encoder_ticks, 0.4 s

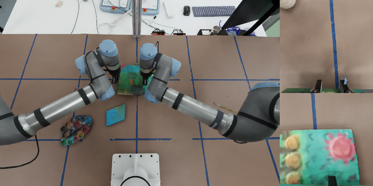R joints 37 -35 64 -81 114 157, 561 -60 51, 0 -1 -100, -99 10 0, 0. L joints -41 -141 -67 -101 -117 -145, 576 125 49, 0 1 -100, 100 -9 0, 43. Camera 194 -4 829, 34 -2 -94, -1 -100 2
2474,1651,2774,1129,3349,3837,0,1585,445,1287,900,721,397,43

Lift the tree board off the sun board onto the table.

2459,1692,2736,1138,3344,3798,0,1584,494,1225,905,716,351,43
